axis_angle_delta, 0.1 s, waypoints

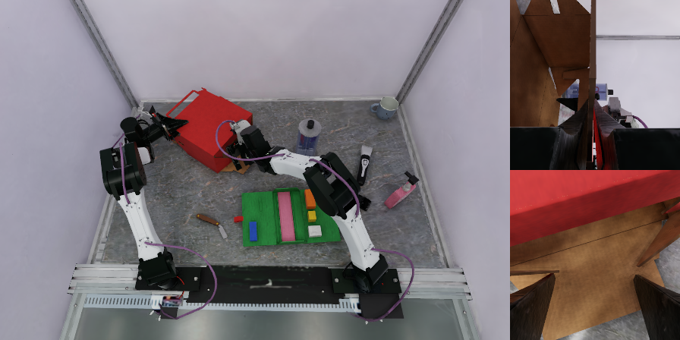R 451 81 35, 64 47 -61, 59 -80 1, 86. L 537 302 124, 67 -74 -1, 1 -1 100, 3. Camera -153 -5 970, 50 4 -87, 2 -100 -4

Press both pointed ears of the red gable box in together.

right position: 0.8 0.6 0.0; rotation: 0.16 -0.18 0.97 6.1
left position: 0.0 0.0 0.0; rotation: 0.07 0.03 -1.00 0.2; gripper: 0.0
